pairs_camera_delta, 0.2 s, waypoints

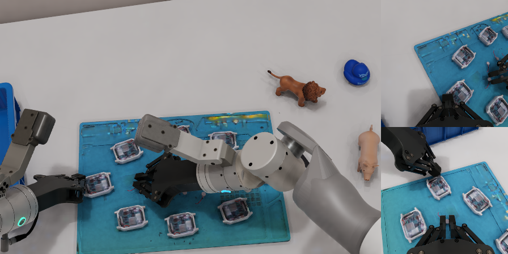R -83 89 955, -77 15 62, 21 -86 46, 6. L -180 86 960, 42 -16 89, 90 19 -39, 0. Camera 911, 0 -47 -88

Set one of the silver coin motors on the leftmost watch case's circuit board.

R: position x=-33 y=-6 z=-9 rotation rx=+0.3 ry=+1.7 rz=+4.2 grip=-3 | L: position x=+0 y=+0 z=+0 rotation rx=-0.4 ry=+0.1 rz=-0.1
